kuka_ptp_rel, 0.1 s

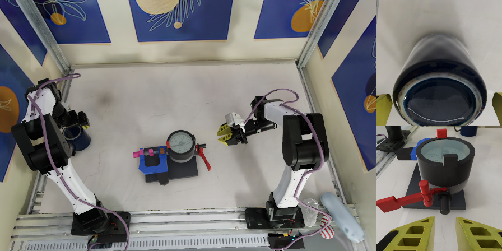R joints 4 105 62 -56 -69 -99, 275 -128 124, -13 93 -35, 99 13 -1, 17. L joints 23 112 89 -66 1 1, 339 448 85, -1 0 -100, 38 -92 0, 92. Camera -175 -7 977, 51 0 -86, -3 -100 -1

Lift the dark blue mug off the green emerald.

R: GRIP(16.6)
L: GRIP(93.0)
